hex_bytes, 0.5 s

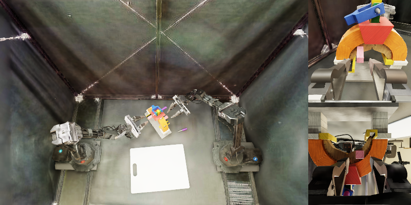R 108 1121 462, -78 35 -53, 56 0 -83, 37. L -61 1120 420, 77 34 54, 57 -1 -82, 34. Camera 1247, 0 90 44, 100 0 0

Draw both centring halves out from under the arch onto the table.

8008008008008008005577FC8088028008008005FE
